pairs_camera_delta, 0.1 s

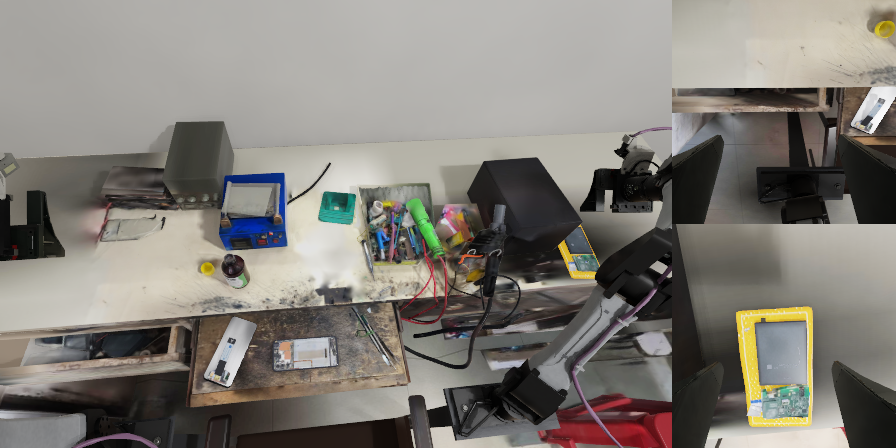R 676 -45 866, -2 -2 100, 100 3 2, 82. L -502 44 554, -7 6 100, 100 -6 8, 87. Camera 814, 3 -53 -85

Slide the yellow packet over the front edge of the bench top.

R: position x=+1 y=-9 z=+11 rotation rx=+1.0 ry=+0.4 rz=+0.3 grip=-1
